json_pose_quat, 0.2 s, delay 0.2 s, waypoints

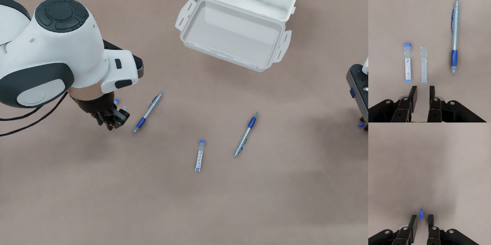R 379 -447 14, -1 -1 -100, 99 16 -1, 21. L 357 163 48, 0 0 -100, -50 -87 0, 23. Camera 0 -3 799, 43 -1 -90, 0 -100 1
{"right": {"position": [0.379, -0.447, 0.014], "rotation": [0.000, -0.648, -0.762, 0.006], "gripper": 0.021}, "left": {"position": [0.357, 0.163, 0.048], "rotation": [0.001, 0.966, -0.259, 0.000], "gripper": 0.023}}

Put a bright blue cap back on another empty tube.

{"right": {"position": [0.378, -0.445, 0.016], "rotation": [0.002, -0.648, -0.762, 0.003], "gripper": 0.020}, "left": {"position": [0.360, 0.163, 0.050], "rotation": [-0.002, 0.966, -0.258, 0.002]}}
